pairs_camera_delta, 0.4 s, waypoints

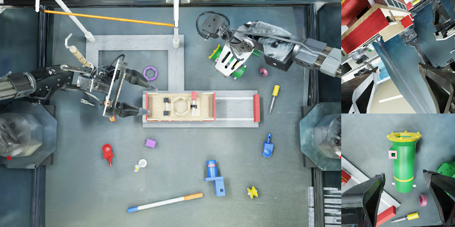R 176 -158 802, -4 4 100, 61 -79 5, 57. L -55 -35 720, 94 24 24, 32 -86 -40, 58. Camera 857, -2 -8 -100

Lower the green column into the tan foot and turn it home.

R: position x=+2 y=+1 z=+8 rotation rx=-0.4 ry=+0.9 rz=+0.2 grip=+1 | L: position x=-2 y=+0 z=-6 rotation rx=-0.6 ry=+0.7 rz=-0.4
